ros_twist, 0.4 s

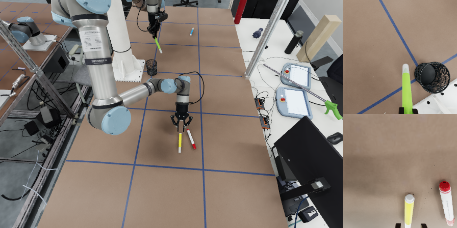R 454 -581 61, 0 -69 -73, 100 -1 0, 31. L 229 90 264, 1 -10 -100, -52 -85 8, 15. Camera 420 -1129 1010, -3 57 -82, 100 6 1

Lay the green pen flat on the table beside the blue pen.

right_twist: {linear: {x: 0.000, y: 0.000, z: 0.000}, angular: {x: 0.00, y: 0.00, z: 0.00}}
right_gripper: {position: 0.030}
left_twist: {linear: {x: 0.127, y: 0.125, z: -0.129}, angular: {x: 0.35, y: -0.20, z: 0.76}}
left_gripper: {position: 0.000}
